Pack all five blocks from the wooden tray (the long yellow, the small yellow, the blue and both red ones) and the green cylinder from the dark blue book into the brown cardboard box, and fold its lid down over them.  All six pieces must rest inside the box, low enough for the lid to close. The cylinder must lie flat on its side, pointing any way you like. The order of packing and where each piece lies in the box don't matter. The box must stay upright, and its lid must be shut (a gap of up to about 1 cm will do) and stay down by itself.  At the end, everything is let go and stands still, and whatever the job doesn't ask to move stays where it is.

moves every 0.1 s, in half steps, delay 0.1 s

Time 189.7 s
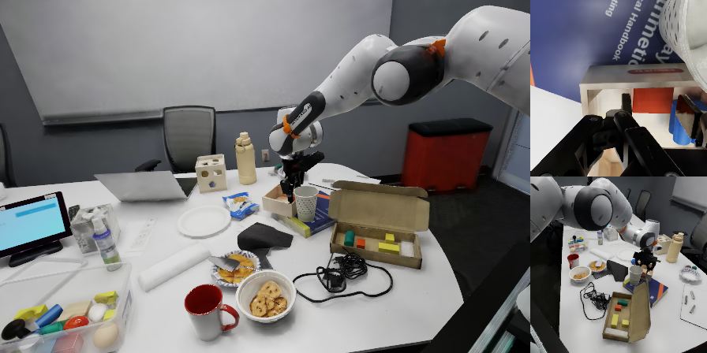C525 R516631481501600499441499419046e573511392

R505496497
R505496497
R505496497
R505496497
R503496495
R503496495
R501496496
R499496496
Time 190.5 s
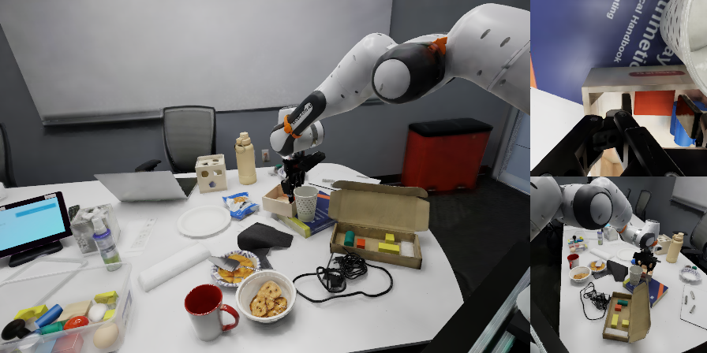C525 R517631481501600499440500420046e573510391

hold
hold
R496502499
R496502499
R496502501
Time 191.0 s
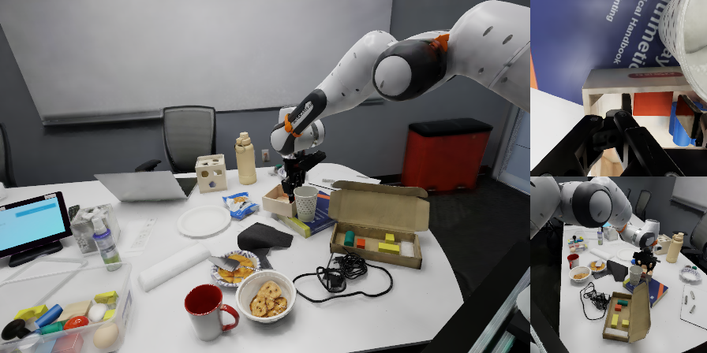C525 R517630481500600499440500420046e574509391

hold
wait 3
R497514505
R496526507
R496536507
R496542509
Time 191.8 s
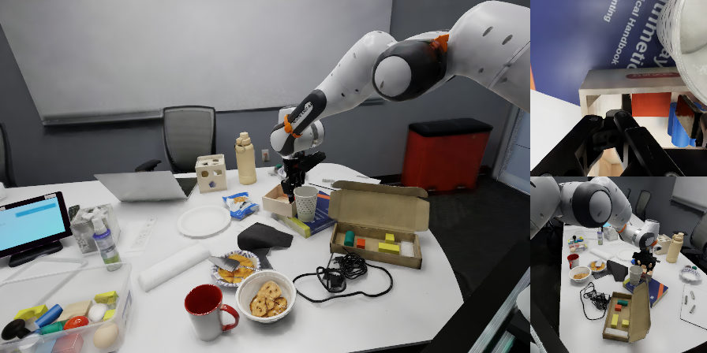C525 R517631480501600499440500420046e573509391

R496536509
R494526510
R492516510502500501460
R493508512502500501460
R493506512502500501460
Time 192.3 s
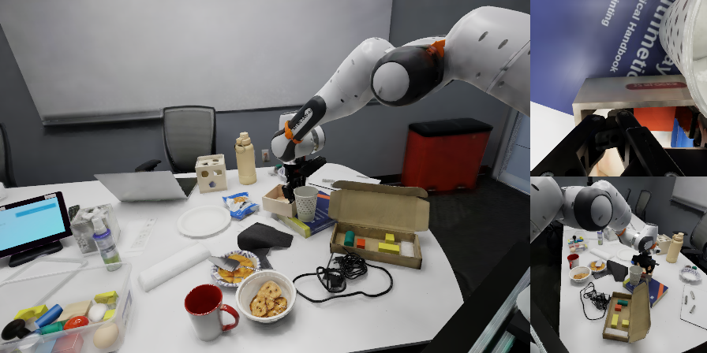C525 R518635480501600499440500420040e573511392

R494504510500500502464
R498494509500500502464
R502482508500500502464
R504452507
R506424507
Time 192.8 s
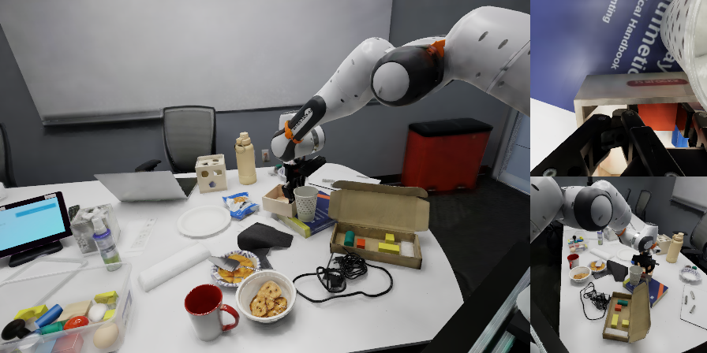C525 R517634480500600500440500420037e573510391

R508402506
R512392499
R516402500
R517414504495498495490
R523420511495496495490
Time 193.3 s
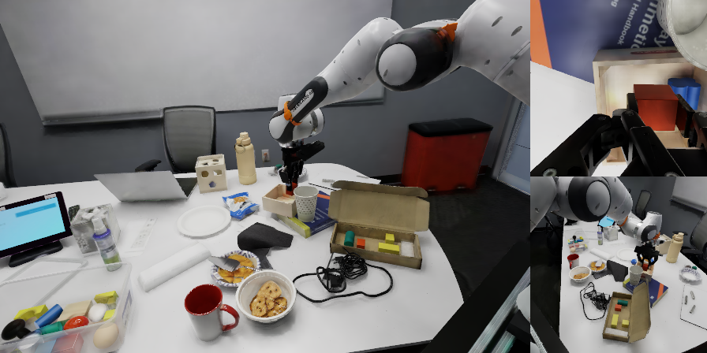C525 R515619484498600502439500421037e575504390

R523420519497494495490
R536406514497492495490
R551392507497488495490
R581394469497484495490
R609400429497482495490
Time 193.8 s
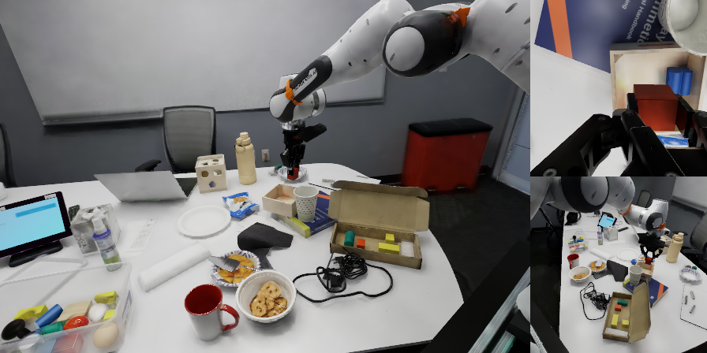C525 R518603487498600501440500420037e578496388

R630430387497480495490
R637452359497478497490
R633480348499478496490
R628498347499478496490
R622514346501476498490
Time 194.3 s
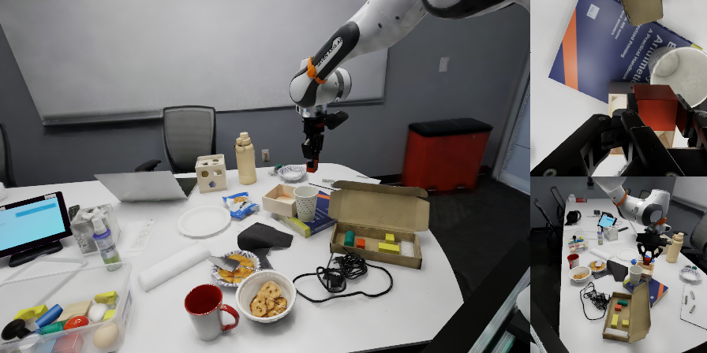C525 R536594472499600499447499415037e587476378

R619524349501476498490
R616540347501476498490
R615550350501478498490
R610566357502478500490
R604576365502480500490
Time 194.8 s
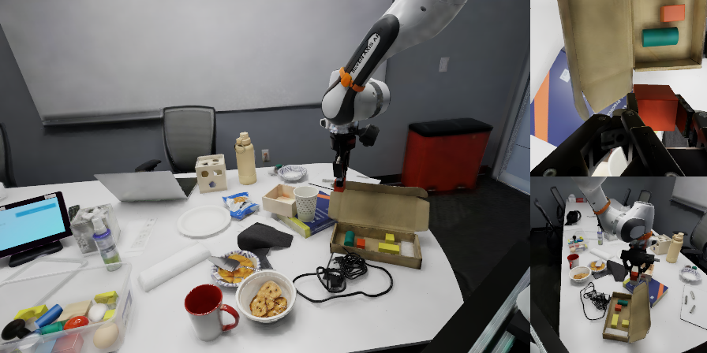C525 R555603447500600499456499410037e596464367

R594594377502484500490
R584606392502488500490
R563608419502492501490
R545610446500494502490
R525590474500494502490
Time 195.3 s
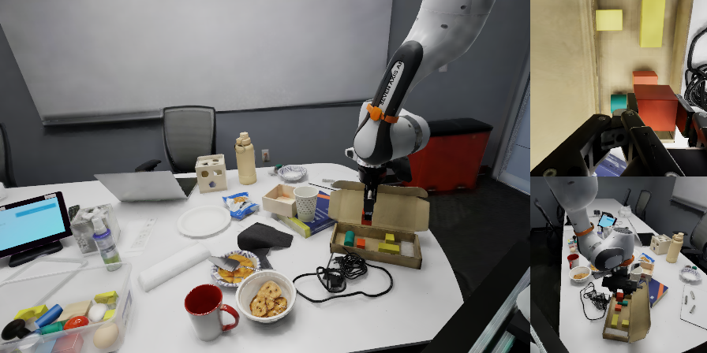C525 R570622426501600500462500408037e597463366

R513572493
R505544505
R500524508
R497510513
R495504514
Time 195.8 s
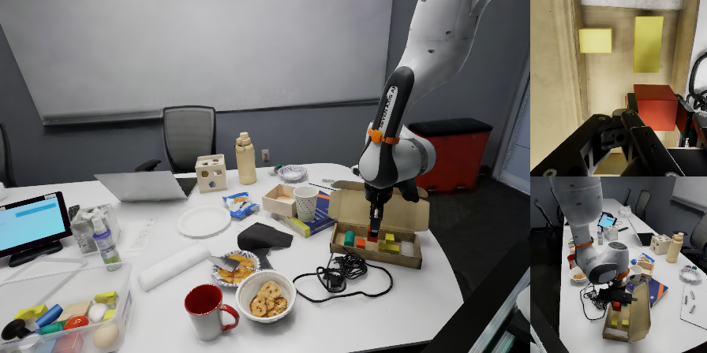C525 R573632423501600500462500407037e594469373

R495502514
R496504511
R498504509
R501506504
R500504502
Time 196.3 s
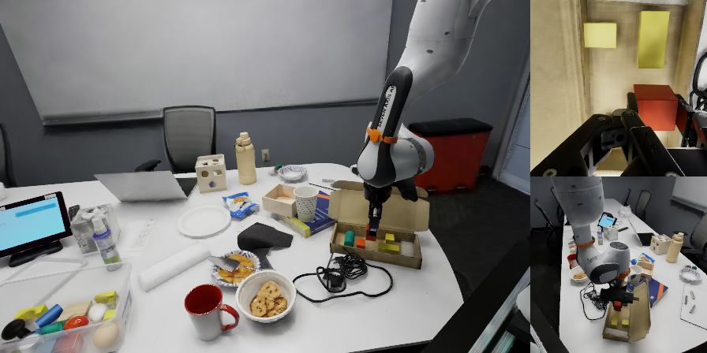C525 R573632424500600500463500407036e594469374

hold
hold
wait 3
R502512500
R502524500
R502544501
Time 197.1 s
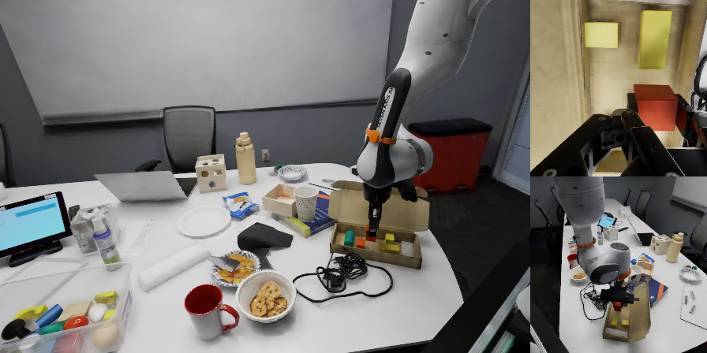C525 R573633424500600500464500407036e594469375

R502562501
R503562503
R501558504
R499548506
R497538507
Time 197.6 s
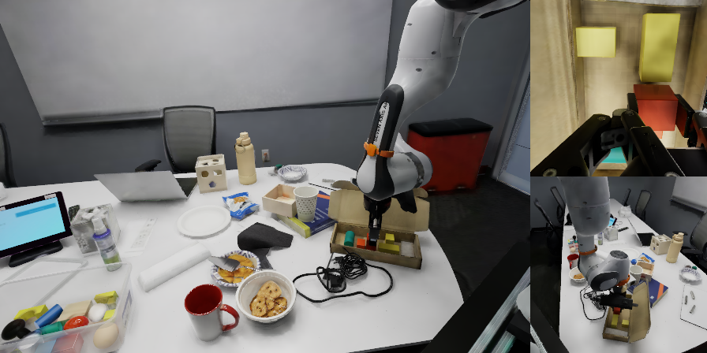C525 R573641424500600499464500407036e591476381

R497524507
R499514504
R500504500500502500514
R501500498500502500512
R501500498500500500512
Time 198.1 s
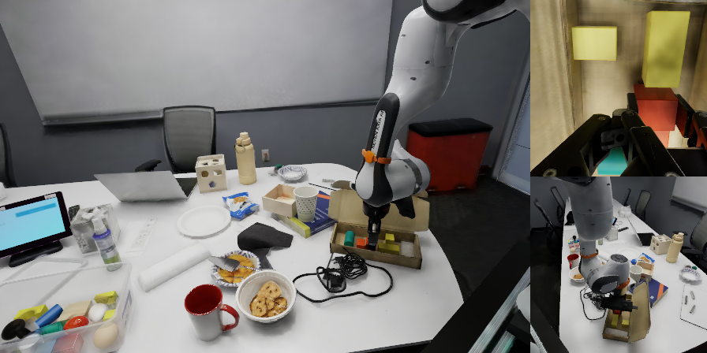C525 R573646424500600499464499407039e590479384

R501500498500500500505
hold
hold
hold
hold
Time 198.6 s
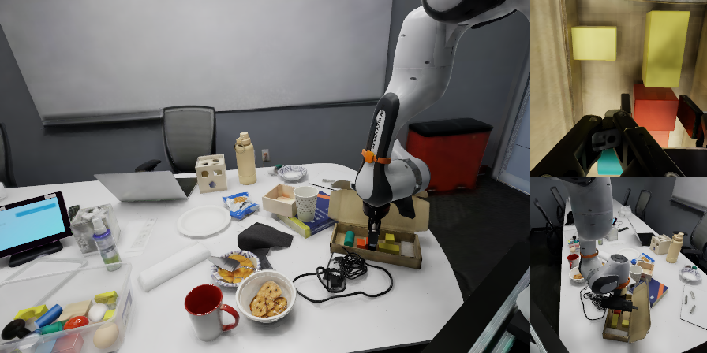C525 R573646424500600499464499407047e590479384

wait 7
R503486495
R503474493
R499442496
R494410499
R472380513502514500500
R454358521501526498500
R426352536503548497514
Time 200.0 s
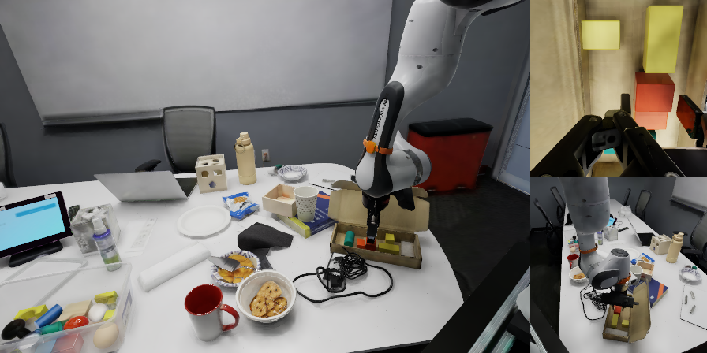C525 R572639425499600500463500407047e592475380

R406356547505566497514
R396374557505578497511
R394392566505586495500
R400412571505588495500
R403426576506590492500
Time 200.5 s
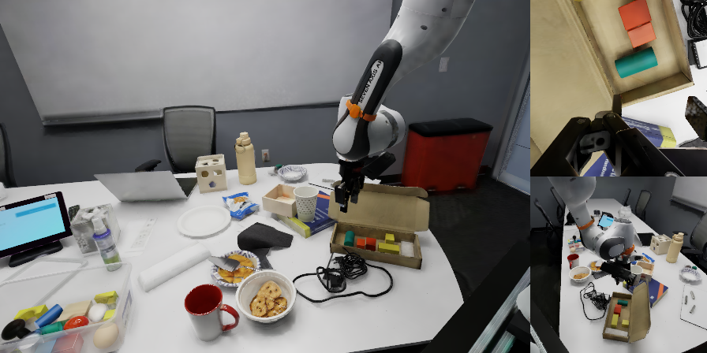C525 R554614436500600505426504432061e590464363

R406440580506592492500
R405452584508592490500
R400462589508592490500
R394470593507592488500
R385478597508592490500
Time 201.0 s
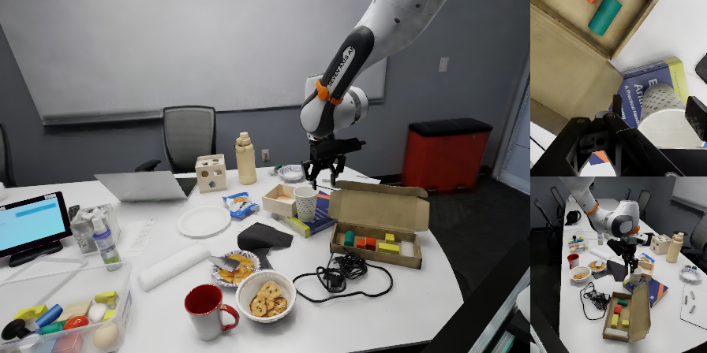C525 R537602449505600508402506483061e582469362

R378484601508592490500
R367500609508590490500
R359514615508586490500
R365544610506572490500
R374570603506558492500
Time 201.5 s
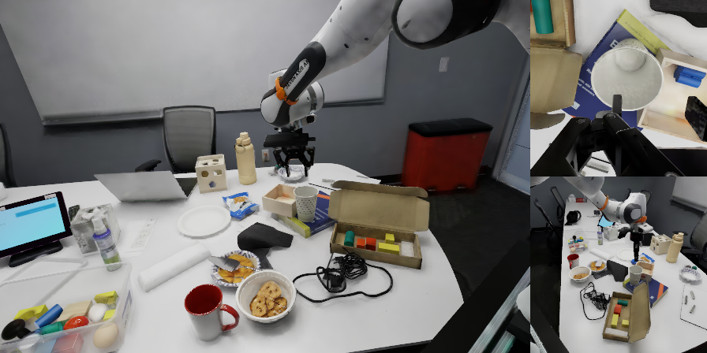C525 R518600466513599506408509539061e568486369

R395582586507536494500
R402576572508518500500
R416558544507506503500
R444556515
R467550500
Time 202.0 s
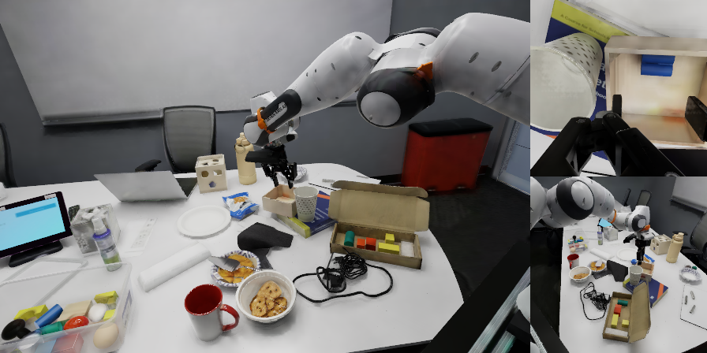C525 R507617478517598506418510556061e561513381

R478540493
R478520493
R476504495
R472492496
R472490496
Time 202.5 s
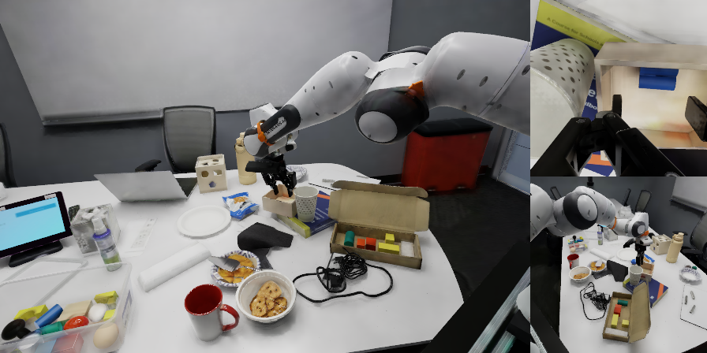C525 R507625479518598506418511556061e561521382

R474490494
R480494492
R490498492
R497500495
hold
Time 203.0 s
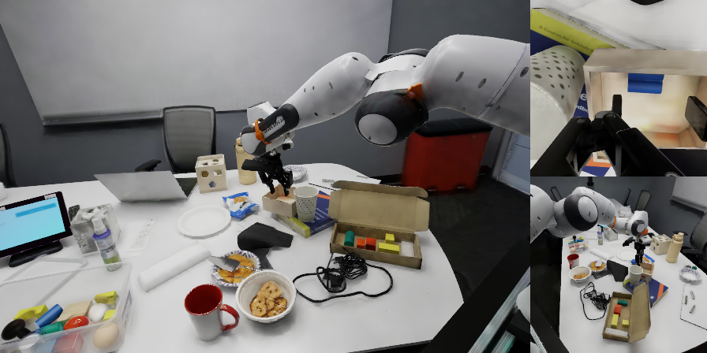C525 R504624478516599506419510557061e561522383

hold
R504498501
R504498501
R504498501
R502498500
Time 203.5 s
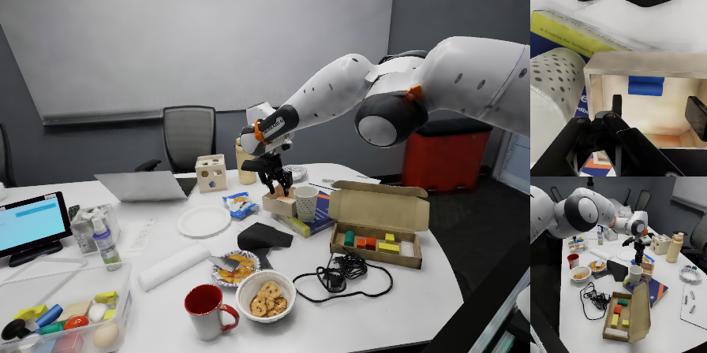C525 R504624478516598506419510557061e561522383

R502498500
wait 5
R498510500
R497522503
R495540505
R494554508
R494558510
R494556512
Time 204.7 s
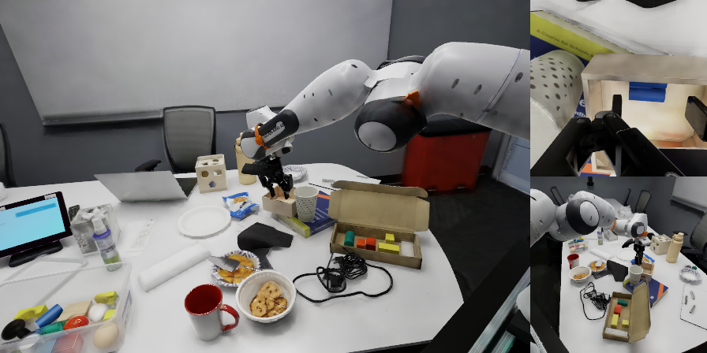C525 R504628478517598506419511557061e561526383

R492548510
R492540510
R493528506
R494518501
R494508501501500504460
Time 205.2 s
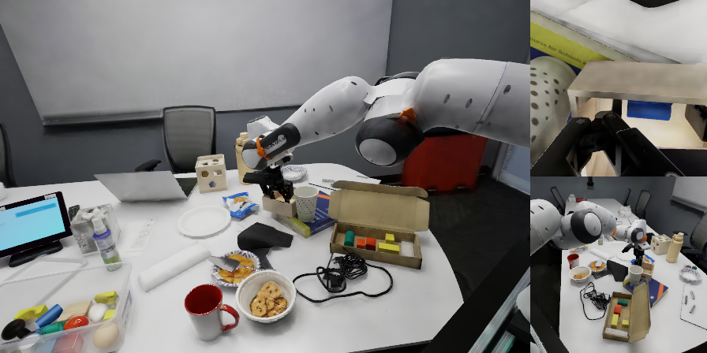C525 R504636478518598506418512557061e562532385

R493504504501500504460
R493502504501500504460
R493502504501500504460
R493500504501500504461
R493500504501500504462
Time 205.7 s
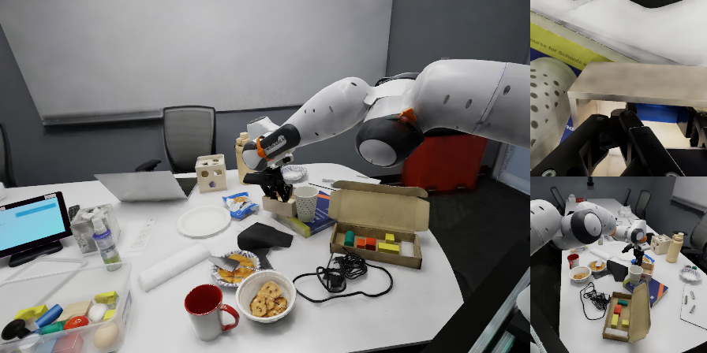C525 R504636478518598506418512557039e562533385

R500488500501500504462
R506478499
R511446495
R514416491
R510392489
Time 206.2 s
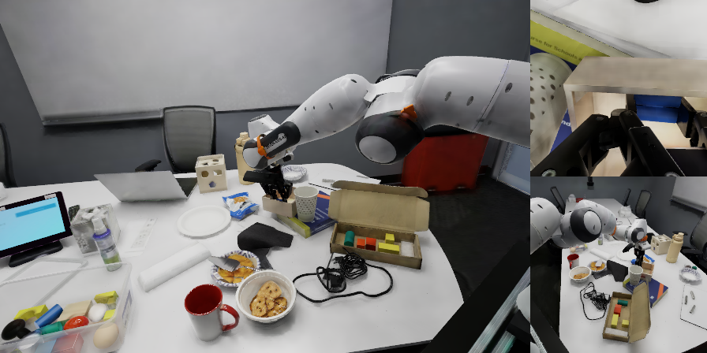C525 R504633480516598507419509557039e562530384

R509378488
R515374484495496497490
R520372481495494495490
R545376465497492495490
R571378451497490495490
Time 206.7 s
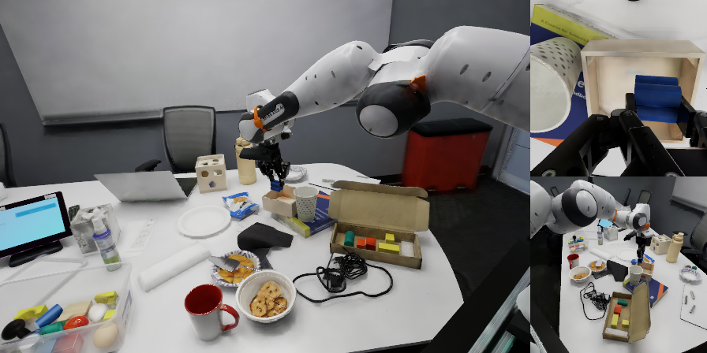C525 R502612481513599508418507557039e562515381

R612400424497488495490
R640418404497484497490
R667452381497482497490
R692488356493482497490
R713534339488482494490
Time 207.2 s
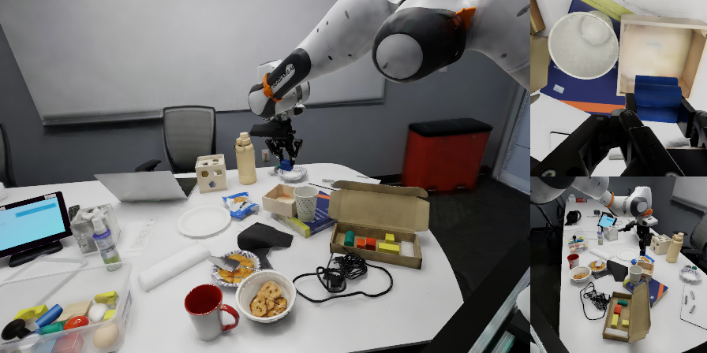C525 R514591477512598514414503551039e565491371

R727570328486482493490
R728596325486482493490
R710594334489480496490
R677584354494480501490
R654578367497480505490
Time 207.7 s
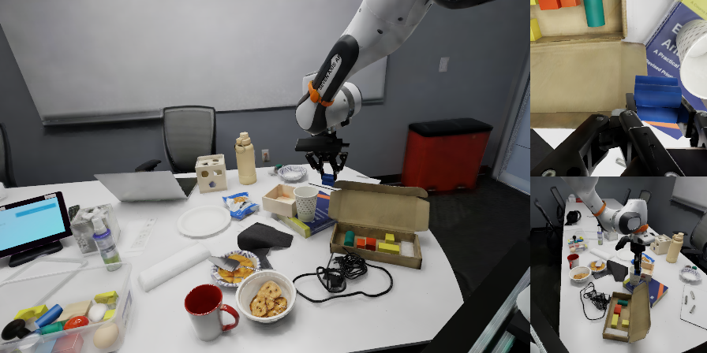C525 R549603457514598511411508545039e577471361

R630580387499482504490
R613584402499486504490
R583580425499490504490
R561576443499492506490
R539572464499492504490
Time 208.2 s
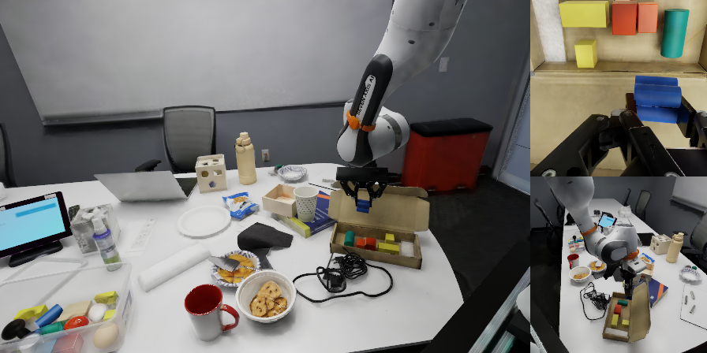C525 R572619440513599511408507539039e582468361

R528572477500494502490
R518566488
R510560491
R505542495
R502524500
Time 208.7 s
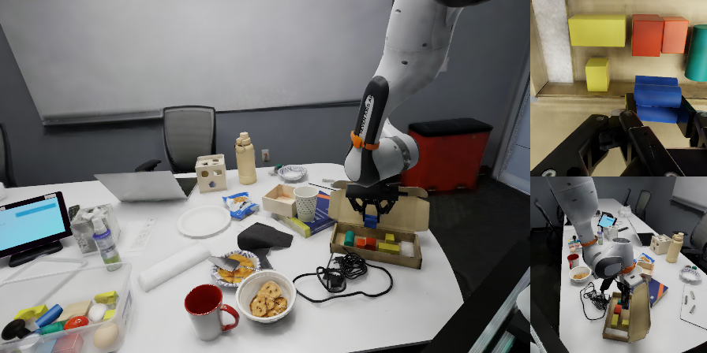C525 R576631435511599511408506539039e580472367

R499510504
R499504504
R499502504
R500504502
hold
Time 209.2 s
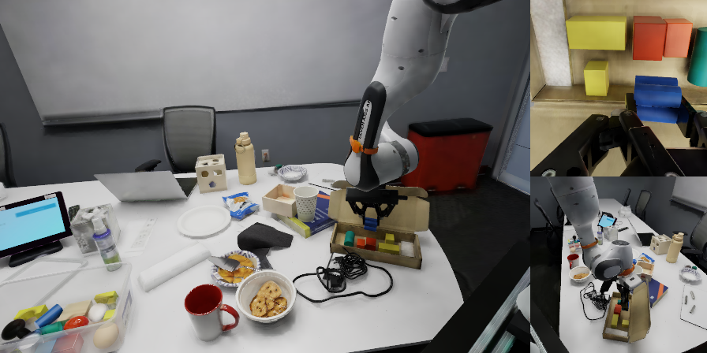C525 R576632436511599511408506538039e579474369

hold
hold
hold
hold
hold
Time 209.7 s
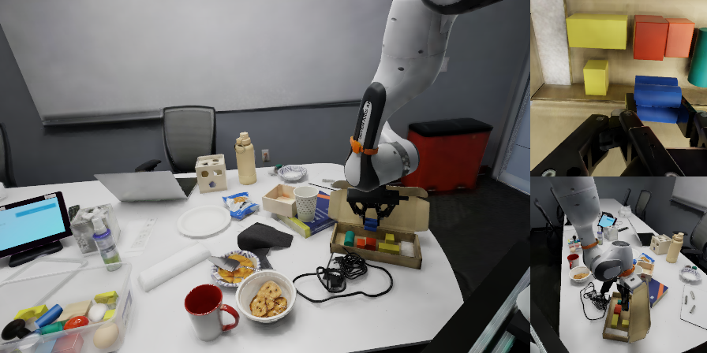C525 R576633436511599511407506537039e579475370

hold
R499512504
R500524508
R500546510
R501562512
R500564510
R500560510
R500548508
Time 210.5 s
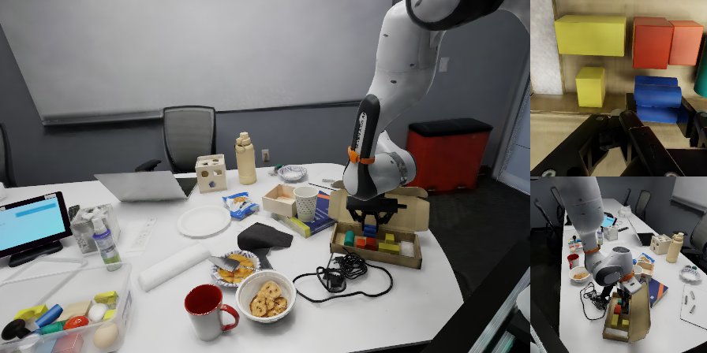C525 R576641436511599511407506537039e578480374

R497538507
R497524507
R497514507
R500502500500500500515
R503498493500500500515
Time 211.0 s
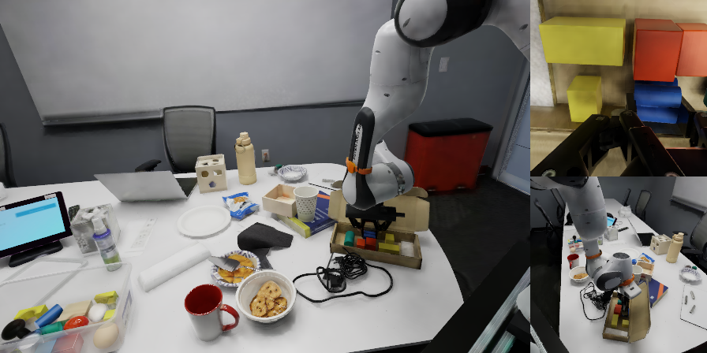C525 R576647437511599511407506537039e576485378

R503498493500500500515
R503498493500500500509
R503498493
R503498495
R505498495
R503498495
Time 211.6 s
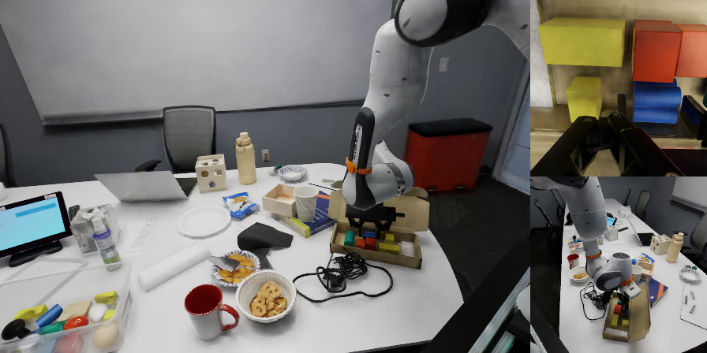C525 R576647437511599511407506537054e576485378

R501496496
R500496498
R500496498
R500496498
R500496498
R498496499
R498496499
R498496500
R498496500
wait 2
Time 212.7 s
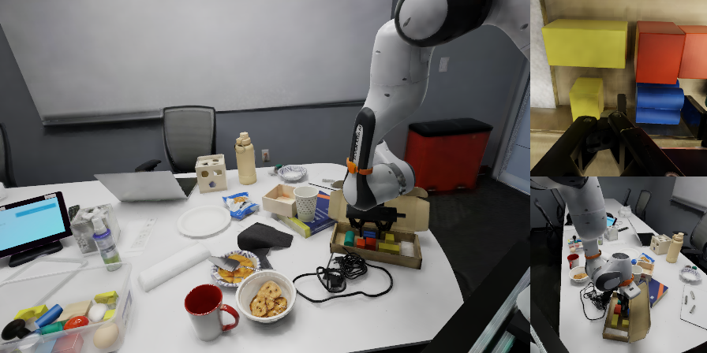C525 R576646436511599511407506537054e576485378

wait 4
R501486496
R503474493
R503448493
R505428495
R503416495496500501500
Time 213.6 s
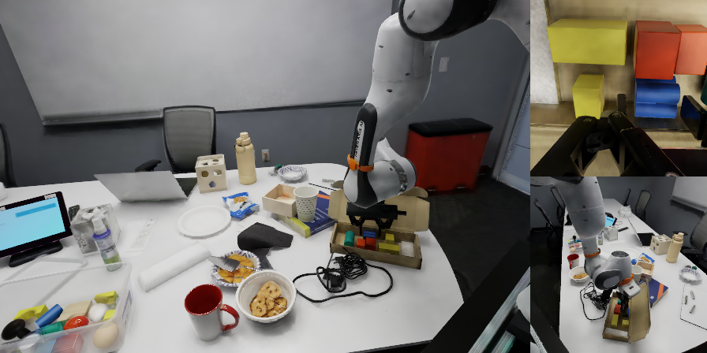C525 R576644436511599512407506537054e576483377

R503412495
R506402499493498504500
R511392504491498506500
R517368519488500509500
R524346531486500511500
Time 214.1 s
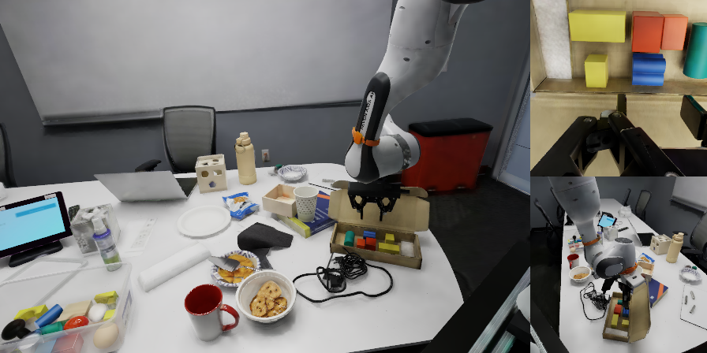C525 R576627437509599509407505537054e584470367

R531342552486500511500
R535348570489500513500
R542380593490500511500
R553412611493500506500
R557468620
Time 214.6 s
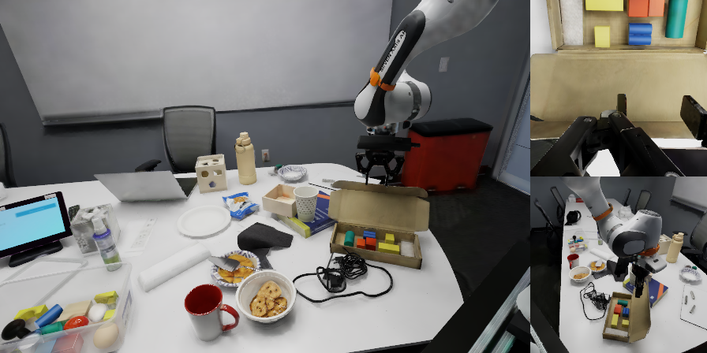C525 R582601447499600502407498537054e600459360

R555514621
R540560600497500495500
R527590578496500493500
R513612555496500493500
R504618542498500492500
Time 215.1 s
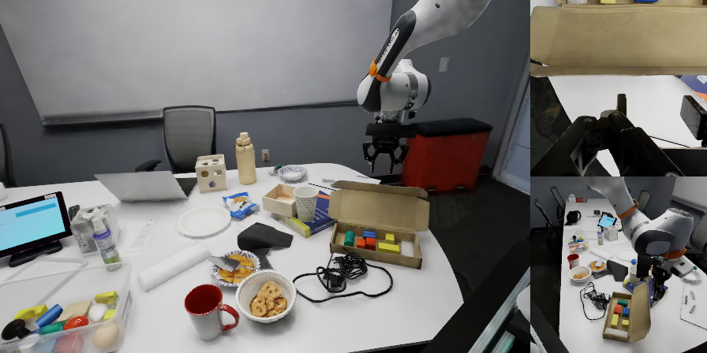C525 R590599461497600501407497537054e600462367

R502604536
R502586534
R501556533
R501532533
R501518531
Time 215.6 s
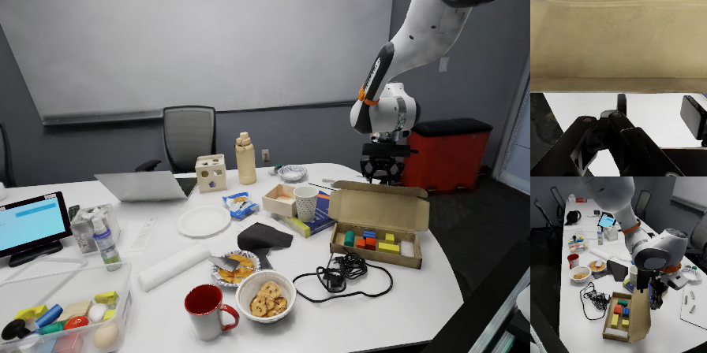C525 R591615463500600499407500537054e593471377

R501512529
R502512526
R502514524
R501514520
R502512516
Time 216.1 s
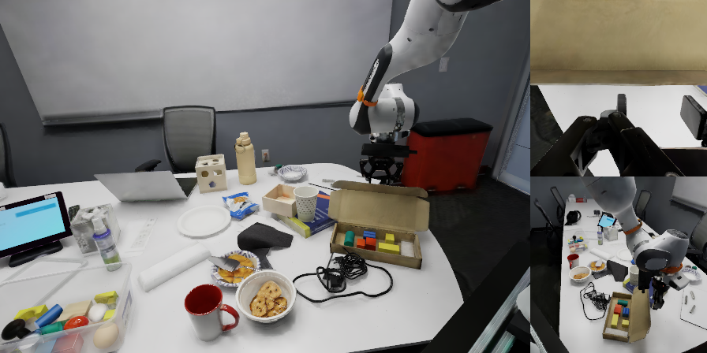C525 R591616465500600500407500537054e593472378

R500508508
R499504504
hold
R500496498
R500496498
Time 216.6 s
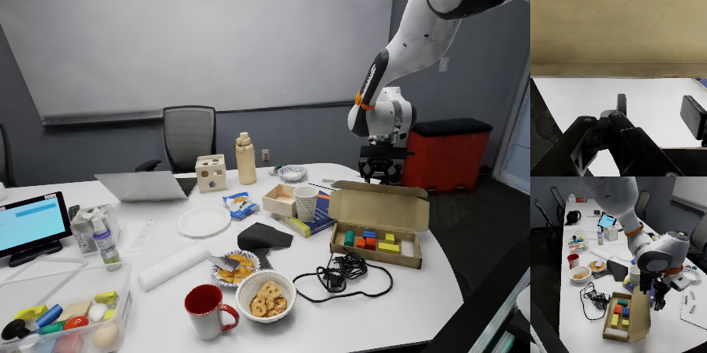C525 R591618467501600500407500537054e591474379

R501496498
R501496498
R501496498
R501496496
R499496496
R499496496
R494500485
R490504474
R483506455
R478504440
R475490428
R472476424
R468466409
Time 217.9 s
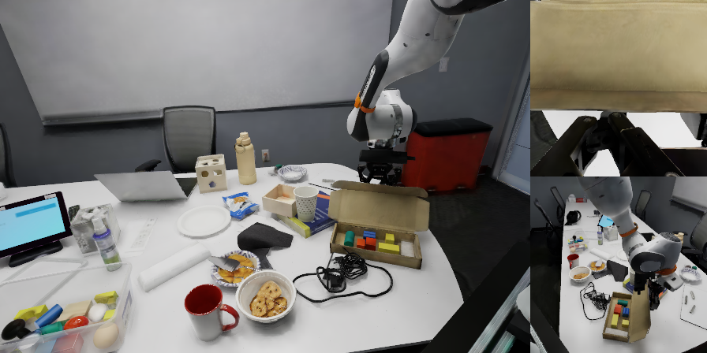C525 R588620461500600500407500536054e591473377

R467462395
R465472377
R463482367
R464502365
R467520368
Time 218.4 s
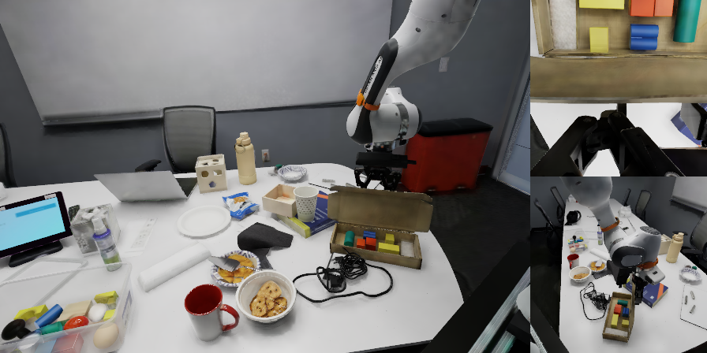C525 R580616444499600500407499536054e592466367

R474544379
R474562389
R479576410
R486586429
R495582454
